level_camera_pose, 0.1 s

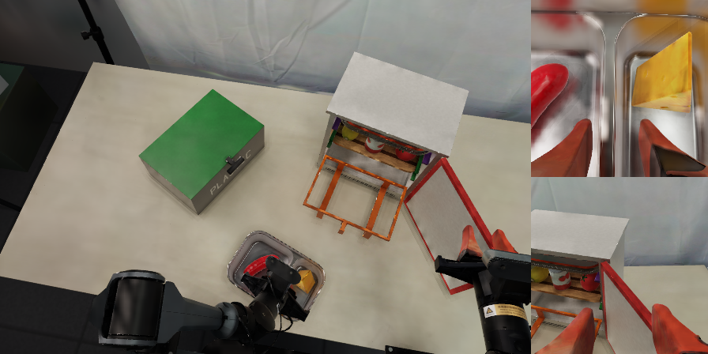R 362 614 181, 19 30 94, 98 -3 -19, 40. L 39 932 154, 29 85 44, 84 -1 -54, 31. Camera 970, 0 90 43, 100 0 0
R590653295519530594598497481040 L510733288529585544584499446031

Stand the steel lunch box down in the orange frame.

R591654295519530593598497481040 L510733288529585544584499446028
